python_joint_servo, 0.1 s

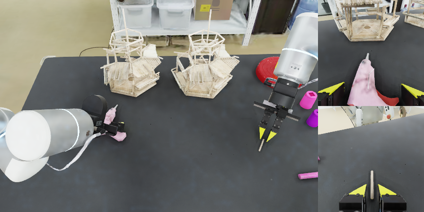R joints -31 -66 56 74 -49 -19 -105, 567 -272 17, -61 35 -71, 49 87 0, 15. L joints -22 -62 54 101 52 116 -29, 628 219 16, 66 -25 -71, -35 -94 0, 84. Camera 94 41 690, 67 2 -74, 0 -100 -2
right.servo_j([-0.541, -1.155, 0.986, 1.283, -0.863, -0.333, -1.826])
right.gripper.move(0.015)
left.servo_j([-0.378, -1.078, 0.945, 1.760, 0.916, 2.029, -0.500])
left.gripper.move(0.084)

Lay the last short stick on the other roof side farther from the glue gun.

right.servo_j([-0.544, -1.158, 0.984, 1.282, -0.865, -0.331, -1.828])
right.gripper.move(0.014)
left.gripper.move(0.085)
